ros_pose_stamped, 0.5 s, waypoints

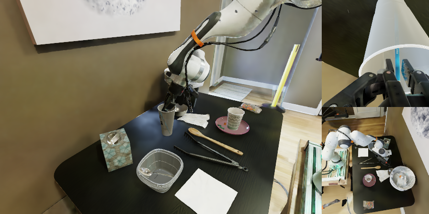R 689 38 154, 31 34 -89, -74 68 0, 19. Camera 208 586 566, 60 -65 -47, -75 -67 -3
pose: {position: {x: 0.6886, y: 0.0376, z: 0.1543}, orientation: {x: -0.392, y: 0.889, z: 0.095, w: 0.217}}
gripper: {position: 0.0190}

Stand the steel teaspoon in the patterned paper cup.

pose: {position: {x: 0.6711, y: 0.0418, z: 0.2138}, orientation: {x: -0.395, y: 0.891, z: 0.094, w: 0.203}}
gripper: {position: 0.0192}
